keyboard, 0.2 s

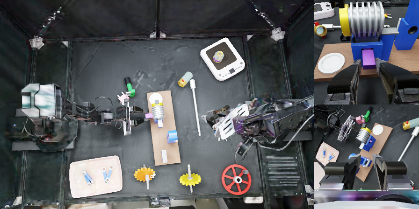R 166 762 146, -63 74 25, 71 42 56, 21. L -48 985 187, 96 25 9, 10 -1 -100, 20. Camera 1053, 0 97 23, 100 0 0

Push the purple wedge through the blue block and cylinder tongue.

L> d2 w1 x20
